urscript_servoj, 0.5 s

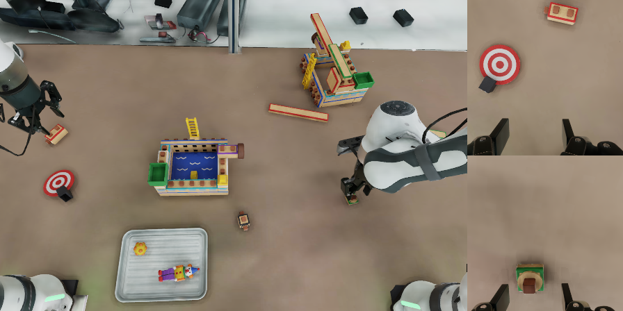R joints -16 10 36 -152 -8 145 12, 321 -393 40, -24 -8 -97, 28 -96 1, 57. L joints -24 -15 18 -142 6 127 -79, 439 497 242, -1 -1 -100, 94 -33 0, 58. Camera 11 -1 904, 45 0 -89, 2 -100 1
servoj([-0.2833, 0.1782, 0.6222, -2.6536, -0.1468, 2.5364, 0.2094]) # right
rq_move(88) # right
servoj([-0.4120, -0.2612, 0.3152, -2.4800, 0.1019, 2.2175, -1.3805]) # left
rq_move(86) # left

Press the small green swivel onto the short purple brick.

servoj([-0.2488, 0.2633, 0.5799, -2.6340, -0.2131, 2.5771, 0.2765]) # right
rq_move(86) # right
rq_move(87) # left
